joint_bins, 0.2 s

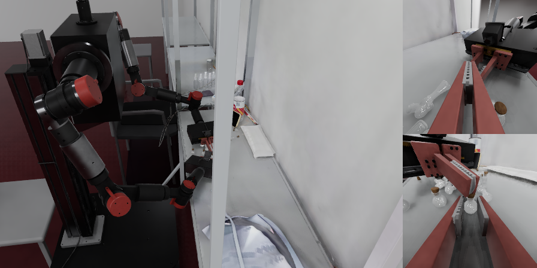R joints 111 -84 -120 -48 112 41 -111, 425 -37 15, 45 85 -26, 88 -47 0, 16. L joints -103 -113 87 -60 -58 70 102, 425 -23 41, 15 -96 -23, -99 -16 0, 0. Camera 218 -1068 844, 13 82 -56, 99 -15 0

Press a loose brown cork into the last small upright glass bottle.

128 128 128 128 128 128 128 31 130 127 129 124 129 128 127 0
